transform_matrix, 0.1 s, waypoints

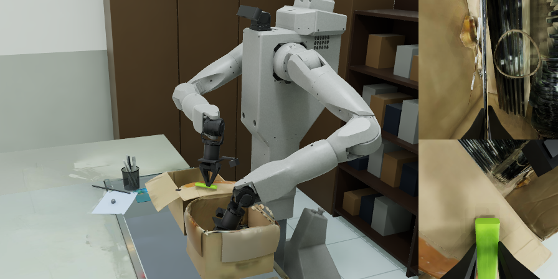R 448 324 248, 16 18 -97, 64 73 24, 20. L 494 525 105, 40 -6 -91, -90 16 -41, 4. Camera 988 1747 974, -33 -88 -34, -93 36 0
right matrix: -0.749 0.644 0.156 0.448 0.663 0.726 0.184 0.324 0.005 0.241 -0.971 0.248; gripper: 0.020
left matrix: -0.168 -0.899 0.404 0.494 -0.986 0.157 -0.061 0.525 -0.008 -0.408 -0.913 0.105; gripper: 0.004

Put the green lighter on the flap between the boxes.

right matrix: -0.753 0.640 0.155 0.448 0.659 0.729 0.185 0.324 0.005 0.242 -0.970 0.250; gripper: 0.059
left matrix: -0.164 -0.898 0.409 0.494 -0.986 0.150 -0.066 0.525 -0.002 -0.414 -0.910 0.125; gripper: 0.000
